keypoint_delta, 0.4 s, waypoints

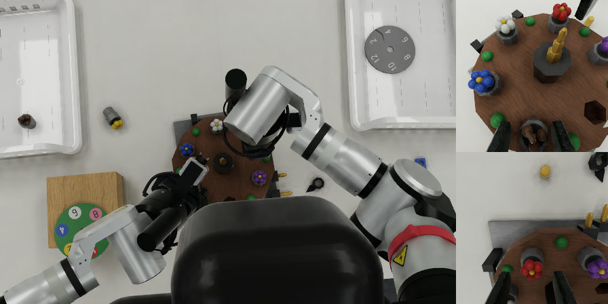R 51 1070 234, 0 100 0, 15 0 -99, 45. L -77 1092 131, 35 80 48, 81 0 -59, 41. Camera 1181, 0 98 19, 100 0 0

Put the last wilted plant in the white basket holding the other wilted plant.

R500500500500500505501500496 L502508498465501523531501474
